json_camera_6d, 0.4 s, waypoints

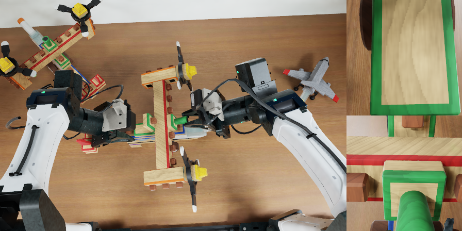R 37 12 691, -89 21 41, -6 -93 36, 18. L -116 44 748, 71 22 67, 6 93 -37, 32. Camera 893, -1 -36 -93
{"right": {"position": [0.037, 0.012, 0.691], "rotation": [-0.460, -0.299, -0.836, -0.055, -0.930, 0.363], "gripper": 0.018}, "left": {"position": [-0.116, 0.044, 0.748], "rotation": [0.703, -0.298, -0.646, 0.055, 0.928, -0.367], "gripper": 0.032}}

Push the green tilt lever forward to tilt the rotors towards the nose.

{"right": {"position": [0.043, 0.020, 0.708], "rotation": [-0.443, -0.327, -0.835, -0.058, -0.919, 0.390], "gripper": 0.016}, "left": {"position": [-0.114, 0.044, 0.746], "rotation": [0.692, -0.306, -0.654, 0.057, 0.926, -0.373], "gripper": 0.000}}
